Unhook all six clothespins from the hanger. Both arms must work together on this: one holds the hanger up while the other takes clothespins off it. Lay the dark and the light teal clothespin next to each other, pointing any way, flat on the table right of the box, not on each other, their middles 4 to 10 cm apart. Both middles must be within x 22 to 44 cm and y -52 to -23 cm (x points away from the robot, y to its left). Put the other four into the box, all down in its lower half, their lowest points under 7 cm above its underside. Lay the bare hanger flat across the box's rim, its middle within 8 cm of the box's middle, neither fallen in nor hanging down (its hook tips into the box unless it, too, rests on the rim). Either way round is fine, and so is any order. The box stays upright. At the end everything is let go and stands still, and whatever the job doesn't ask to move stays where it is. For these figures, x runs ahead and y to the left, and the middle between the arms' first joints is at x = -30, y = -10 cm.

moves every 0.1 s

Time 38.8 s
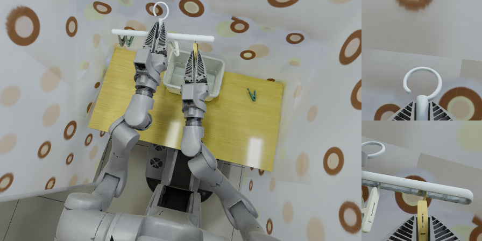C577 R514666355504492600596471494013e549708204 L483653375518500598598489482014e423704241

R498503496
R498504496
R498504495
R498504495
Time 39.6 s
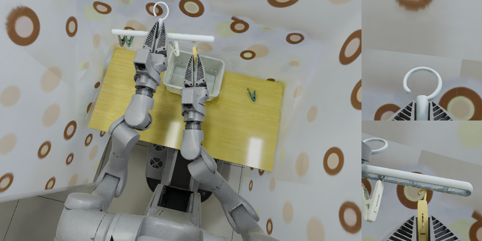C577 R514669352504492600596471494013e550708201 L483653375518500598598489482014e423704241

R498504495
R498502497
R499502497
R499502496
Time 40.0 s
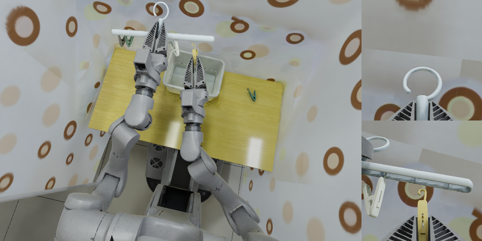C577 R514670351504492600596471494013e550708199 L483653375518500598598489482014e423704241

R499502497
R498501498
R498500499
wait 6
R497504502499499499500e502500502
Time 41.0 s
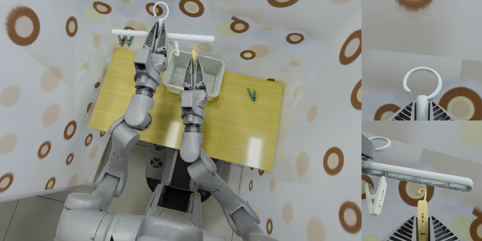C577 R514671350504492600596471494013e551708199 L483653375518500598598489482014e423704241

R491514510496496497500e504499508
R482529520493492494500e508499517
R478544529490489492500e511497525
R479557535486487491500e514495532
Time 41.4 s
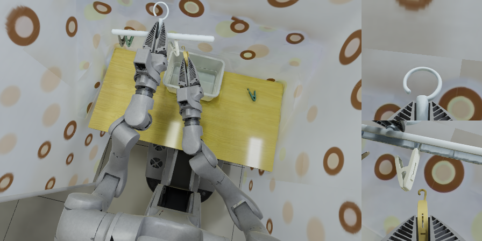C577 R505686359491504599592463510013e554707206 L483653375518500598598489482014e423704241

R485567537483487490500e516492539
R494572536481487490500e519489543
R506573533478488491500e520485546
R519569529477489494500e521481548
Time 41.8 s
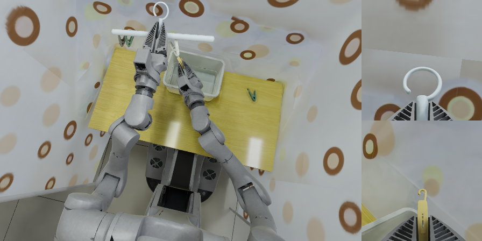C577 R501714370476531592584459536013e560704219 L483653375518500598598489482014e423704241

R529559523476491497500e522477547
R537546516476493499500e521473546
R539530511477495503500e520471543
R538514506479497506500e519469540
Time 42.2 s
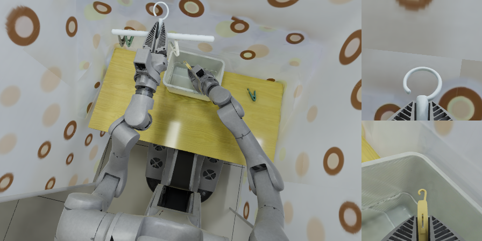C577 R514738375464563569578479559013e568693238 L483653375518500598598489482014e423704241

R535499502481498508500e518468535
R530487500483499510500e516469531
R523479499486500511500e513471526
R516475499490500510500e511476520
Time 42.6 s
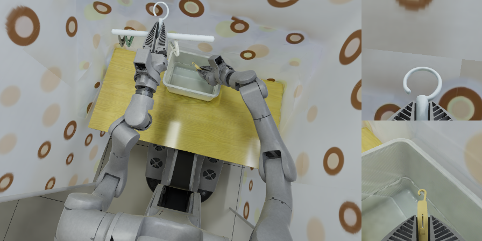C577 R524735373453571552577504563013e574682249 L483653375518500598598489482014e423704241

R511476499493500508500e508481514
R506483500496500505500e505488509
R502490501e502494504
R500494500
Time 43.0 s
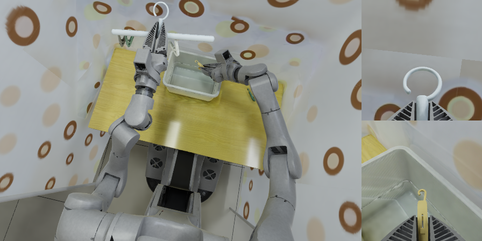C577 R527731373450571549577511563013e576678253 L483653375518500598598489482014e423704241

R499496499
R499496500
R498496500
R498496500
R498497500
R499498500
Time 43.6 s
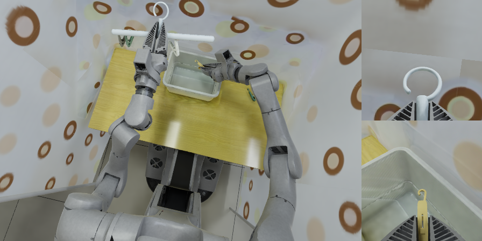C577 R527730373449571549577512563013e576678253 L483653375518500598598489482014e423704241

hold
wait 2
R497502501500499500500e498500501
R489510506501497498500e493499504
R479520512504493494500e486498508
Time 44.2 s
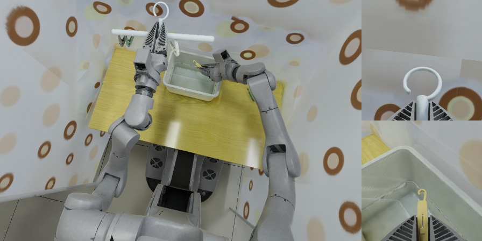C577 R524733374449572547575510565013e574677254 L483653375518500598598489482014e423704241

R472528515506489490500e480496512
R468532515507485488500e475493514
R468533513508482485500e472491516
R472532510508481483500e472489515
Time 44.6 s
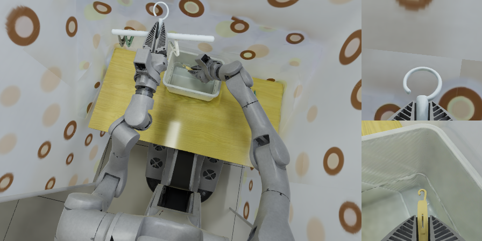C577 R512748378453577543559491580013e564675259 L483653375518500598598489482014e423704241

R478528507508479482500e473488514
R487522506508479482500e476488511
R494516504507481484500e480490509
R498511503506485487500e485492506
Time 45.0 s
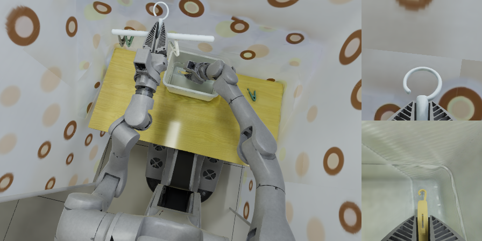C577 R508758379461584538531473591013e556671263 L483653375518500598598489482014e423704241

R500506502504491491500e491495503
R500501501502496496500e496498502
hold
hold
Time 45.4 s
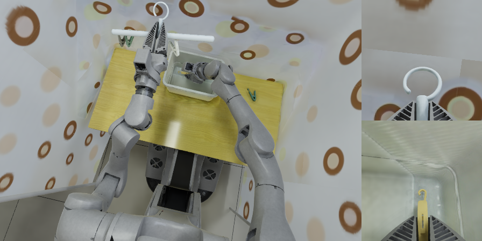C577 R508759379464585539525469592013e554670264 L483653375518500598598489482014e423704241

hold
hold
hold
hold
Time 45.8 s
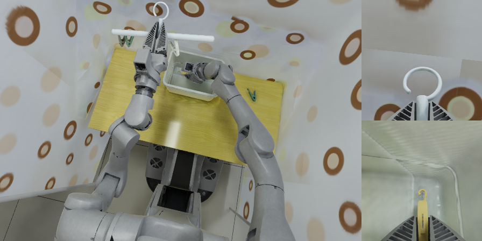C577 R508759379464585539524469592013e554670264 L483653375518500598598489482014e423704241

hold
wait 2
R500501500500500500523
R500501500500500500523
R500500500499500500514
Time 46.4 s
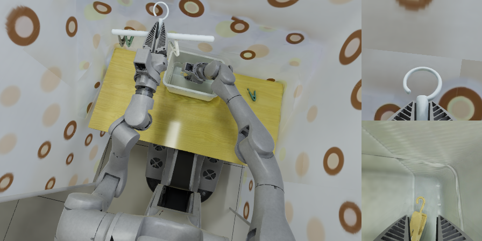C577 R508759379464585539524469592032e554670264 L483653375518500598598489482014e423704241

hold
R499498502
hold
hold
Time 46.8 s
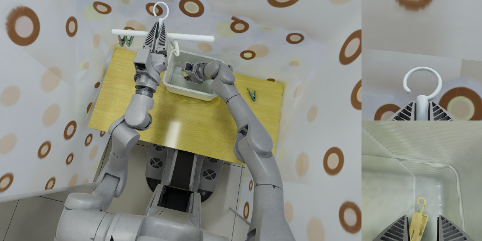C577 R508760379464585538524469592035e553670264 L483653375518500598598489482014e423704241

hold
hold
R498493500501501501500
R495487500501501502500
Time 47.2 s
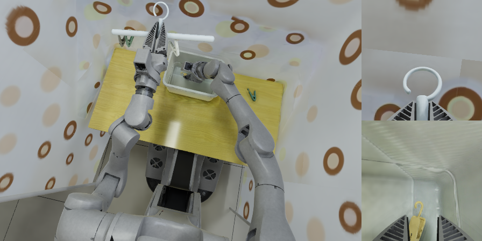C577 R507757380463584539524468592035e555670264 L483653375518500598598489482014e423704241

R493476499502503504500
R489466499503504506500
R489461498503505507500
R490460498503506508500
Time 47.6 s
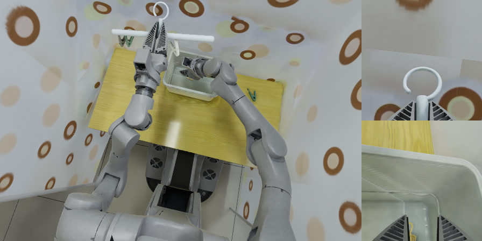C577 R502741380458579545532466589035e564672261 L483653375518500598598489482014e423704241

R495467498505507510500
R500475498506507511500
R507486496505508512500
R510490496505508513500
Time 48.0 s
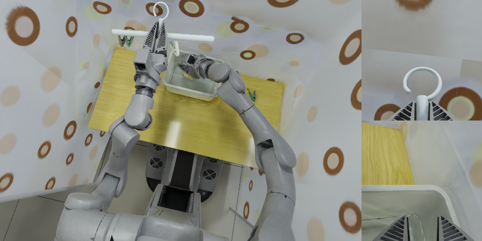C577 R502728381452566557546464581035e572678254 L483653375518500598598489482014e423704241

R512494494506508514500
R510494494506508514500
R509495494506508514500
R508493495506508514500
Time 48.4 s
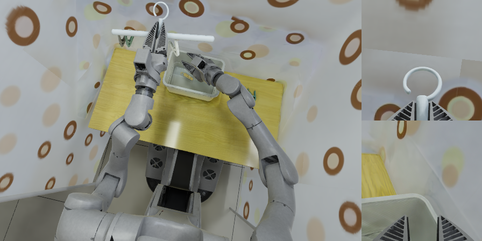C577 R506722382448549570562466570035e576687242 L483653375518500598598489482014e423704241

R508494495506508513500
R507494495505507512500
R504498495503505509500
R502500496502503506500
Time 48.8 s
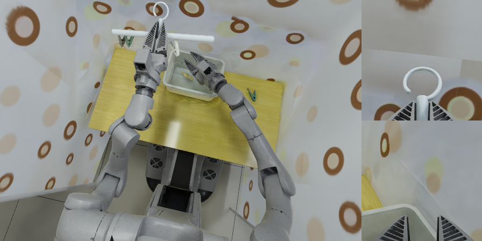C577 R509718381448536577573471562035e576693233 L483653375518500598598489482014e423704241

R501501497501502504500
R500502498
R500502499
hold
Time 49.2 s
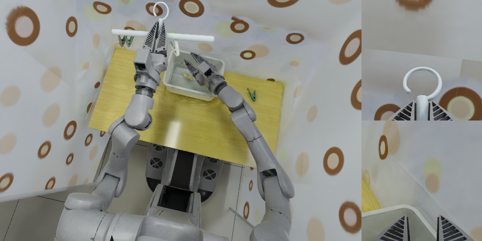C577 R509718380448534578574472561035e575695231 L483653375518500598598489482014e423704241

hold
R482495491498497508500e493505496
R446476471497491526500e476516486
R423446449498485547500e455527470
R444421439501487559500e440531456
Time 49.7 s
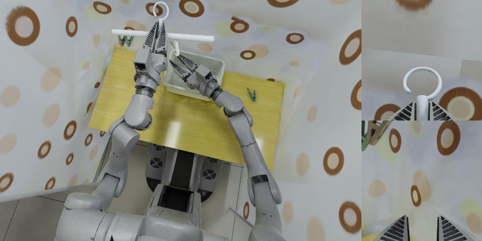C577 R490699368428505569569506572035e565701225 L483653375518500598598489482014e423704241

R497417444505494560500e436526449
R539438454507502550500e443516452
R543471470504505531500e462508465
R519494486501503513500e483503483
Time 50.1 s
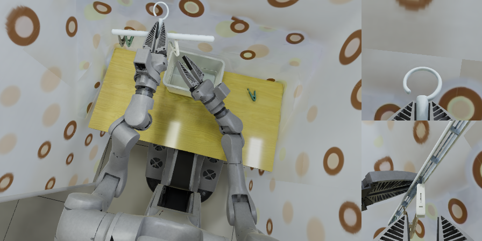C577 R501676353439459568557538573035e546707210 L483653375518500598598489482014e423704241

R503501496500501503500
hold
R498501499
R498501499
R498501499
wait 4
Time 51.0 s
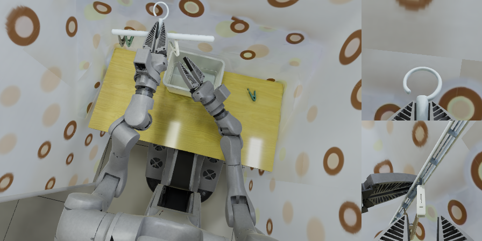C577 R501677352440458568556538573035e545707208 L483653375518500598598489482014e423704241

R499498501
R498496503501500501500
R496493505
R495490507502500501500
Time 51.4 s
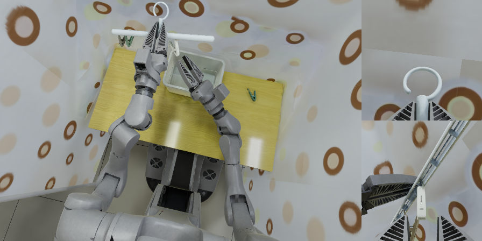C577 R500675353441457568556539573035e544707210 L483653375518500598598489482014e423704241

R494489508
R494489508502500501500
R494490509
R493491509
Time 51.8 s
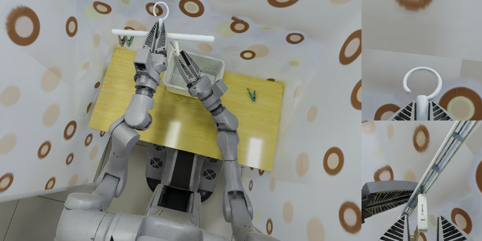C577 R499672356442454567555539574035e543706213 L483653375518500598598489482014e423704241

R492492509
R492493509
R493495507
R495496505
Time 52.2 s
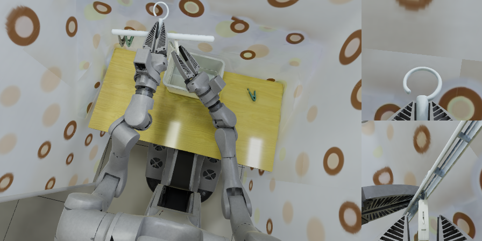C577 R496669359442454567555538574035e542705216 L483653375518500598598489482014e423704241

R497499503501500499495
R497500502501500499495
R498500500500499499495
R498499500500499499495
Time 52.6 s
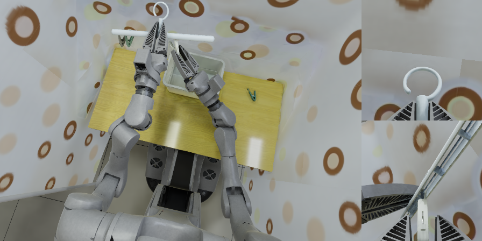C577 R496669359442454567555538574028e541705216 L483653375518500598598489482014e423704241

R499499500500500499495
R499499500501500500495
R499500501500500500495
R500500501500500499495
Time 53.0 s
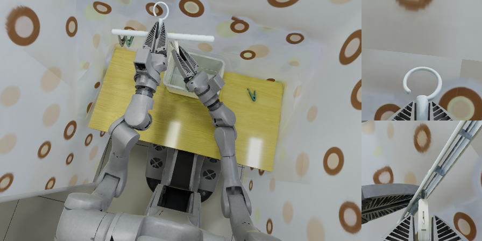C577 R495669359442454567555538574020e541705217 L483653375518500598598489482014e423704241

R500500500500500499495
R500501500500500500495
R500501500500500500495
R500500500500500500495
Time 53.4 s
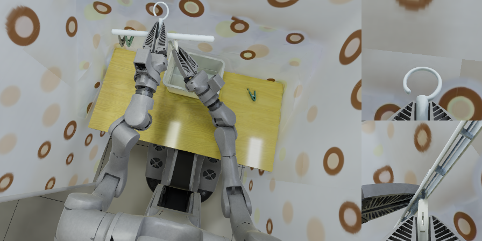C577 R495669360441454567555538574014e542705217 L483653375518500598598489482014e423704241

R500500500500500500495
R500500500500500500495
R500500500500500500495
R500500500500500500507
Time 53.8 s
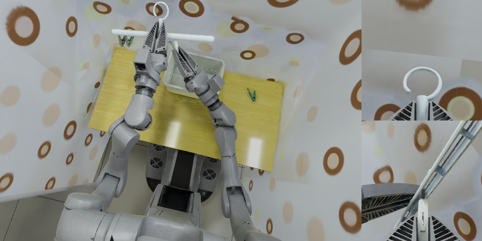C577 R495669360441454567555538574013e542705217 L483653375518500598598489482014e423704241

hold
hold
hold
R501500500499503498500
R501499500499505496500
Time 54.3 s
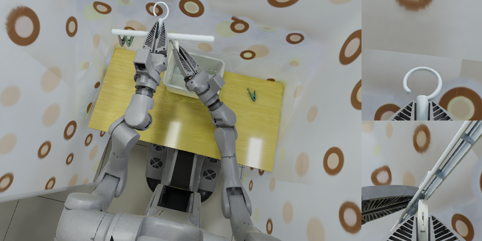C577 R496668360442455568557537573013e541705216 L483653375518500598598489482014e423704241

R501501498498508494500
R501502497497511492500
R502502497496512491500
R502502496496512491500
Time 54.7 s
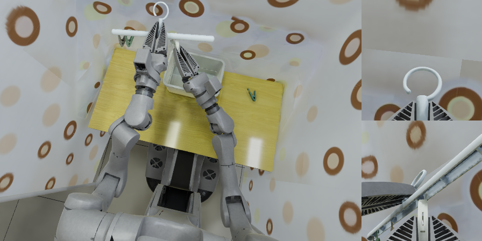C577 R497668360450465579573531561013e541707207 L483653375518499598598489482014e423704241

R502502496496512491500
R502502497496512492500
R501500497495509493500
R501499497493507495500
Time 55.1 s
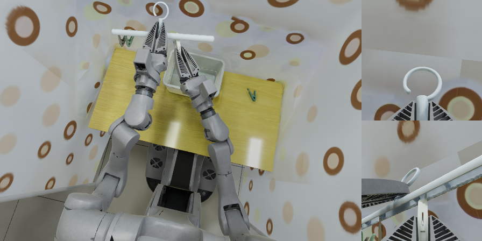C577 R498667359459475588585525547013e539707201 L483653375518499598598489482014e423704241

R501499498494505496500
R501498498494504497500
R500498498493504497500
R500497498493504496500
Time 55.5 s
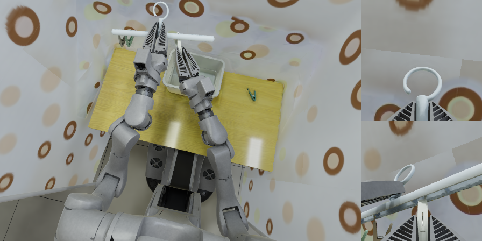C577 R499666359464486592589524538013e538707200 L483653375518499598598489482014e423704241

R500498499496506493500
R501498500499508491500
R501499500500509490500
R501499500501510489500
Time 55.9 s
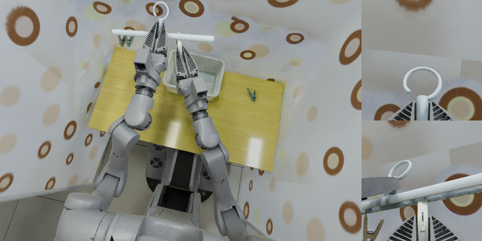C577 R499666359474492596596512527013e536707200 L483653375518499598598489482014e423704241

R501499500502510488500
R501500500502510488500
R501501501501510488500
R500501501501510488500
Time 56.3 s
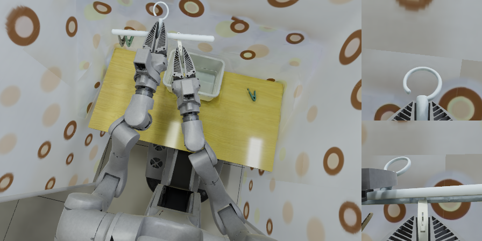C577 R500666359488493599599494512013e535707201 L483653375518499598598489482014e423704241

R501500501501511488500
R501500501501511488500
R500501501501509490500
R500502500501507491500
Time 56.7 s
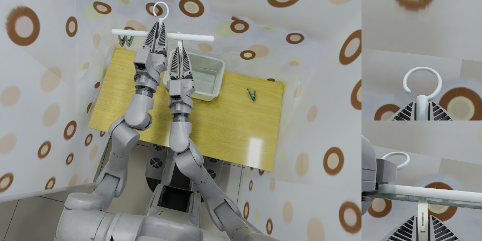C577 R501666359501492600598478497013e533706203 L483653375518499598598489482014e423704241

R500503498501504495500
R499504498
R499504497
R499506495
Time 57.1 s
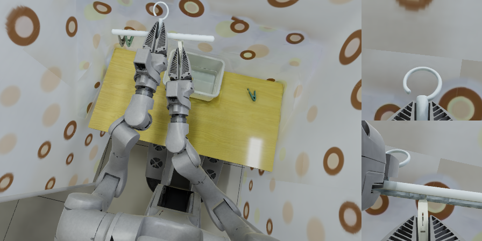C577 R501667358503491600597476495013e533706203 L483653375518499598598489482014e423704241

R499506495
R499506495
R499505496
R498505496
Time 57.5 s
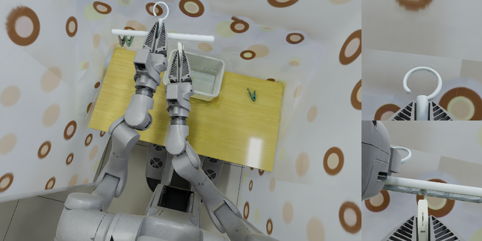C577 R501668357503491600597476495013e534706201 L483653375518500598598489482014e423704241

R498505495
R499506495
R499506495
R499504496
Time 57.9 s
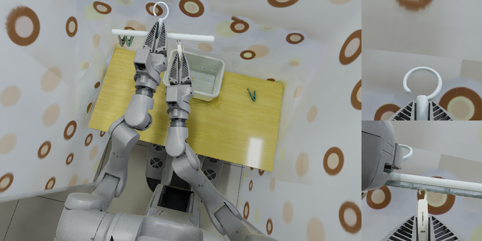C577 R500670355503491600597476495013e534707199 L483653375518500598598489482014e423704241

R499504496
R499504496
R499505495
R499505495
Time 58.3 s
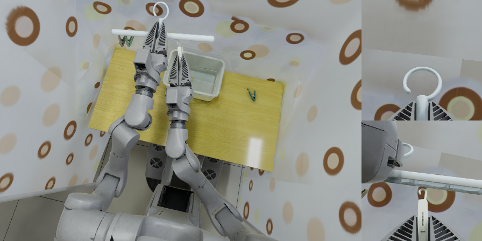C577 R500672354503491600597476495013e535707198 L483653375518500598598489482014e423704241

R499503496
R499503496
R499504496
R499504497
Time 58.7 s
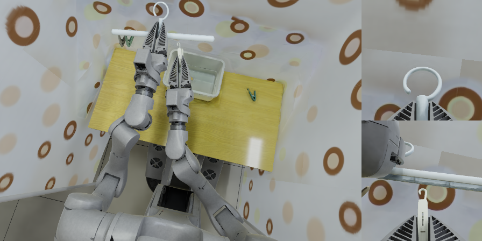C577 R500672353503491600597476495013e535707197 L483653375518500598598489482014e423704241

R499502498
R499502499
R499502499
R499502499
R499502499
hold
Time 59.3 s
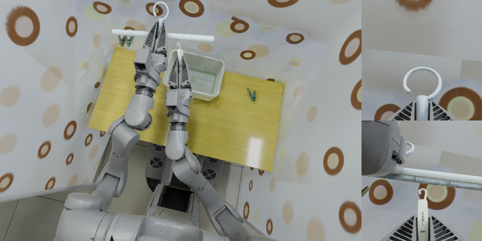C577 R500673353503491600597476495013e536707197 L483653375518500598598489482014e423704241

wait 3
R496505503499499499500e501500504
R485519513495494496500e507501513
R472538525491488493500e516501527
R470555535487484491500e525499540
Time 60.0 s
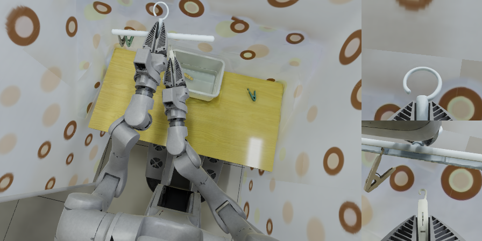C577 R491685358490501600595470509013e540707203 L483653375518500598598489482014e423704241

R477568540483482489500e532495551
R492573541479482488500e537489559
R511571540477484489500e540482563
R529558536476486492500e542473564
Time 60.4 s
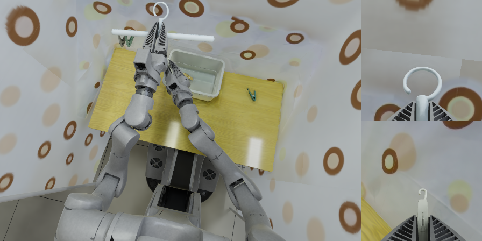C577 R486714371469530590585465540013e552704222 L483653375518500598598489482014e423704241

R544540529476489496500e542466561
R553517523477493500500e541460556
R553496517479495504500e537457549
R548476512483497506500e532457541
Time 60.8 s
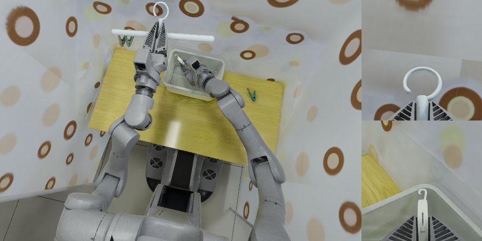C577 R505726378456560567577487562013e568688245 L483653375518500598598489482014e423704241

R538467507487498507500e526461531
R527466504491499507500e520469522
R517474503495500505500e512480513
R507486502e505490506
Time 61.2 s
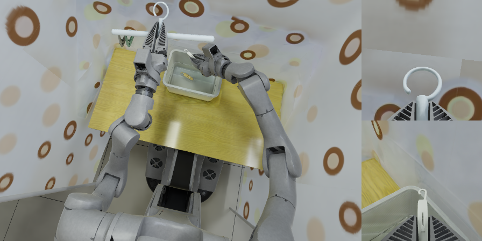C577 R514716379451563560577500564013e576678253 L483653375518500598598489482014e423704241

R501494500
R499496500
R498497499
R497497499
